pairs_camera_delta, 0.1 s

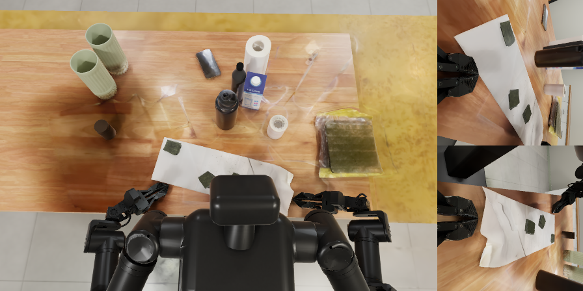R 320 226 1183, -80 3 60, 18 -94 30, 0. L -222 176 1204, 67 -35 66, 62 74 -24, 0. Camera 1210, -1 -30 -95

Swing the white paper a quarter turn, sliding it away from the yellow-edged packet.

R: position x=-10 y=+6 z=+0 rotation rx=-0.5 ry=-1.1 rz=-1.6 | L: position x=-11 y=-5 z=+6 rotation rx=-0.5 ry=-0.7 rz=-1.9
